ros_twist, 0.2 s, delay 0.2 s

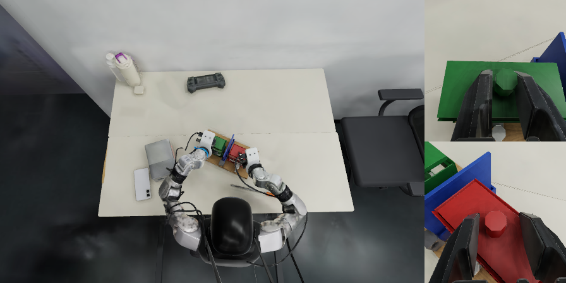R 343 -75 127, 78 28 -55, 35 -94 1, 34. L 401 65 141, 74 -32 -60, -39 -92 1, 16. Camera 36 51 1104, 34 2 -94, 3 -100 -1

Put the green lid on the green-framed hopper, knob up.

right_twist: {linear: {x: -0.088, y: -0.082, z: 0.028}, angular: {x: -0.13, y: 0.13, z: 0.40}}
right_gripper: {position: 0.035}
left_twist: {linear: {x: -0.005, y: 0.000, z: -0.025}, angular: {x: 0.00, y: 0.00, z: 0.00}}
left_gripper: {position: 0.000}
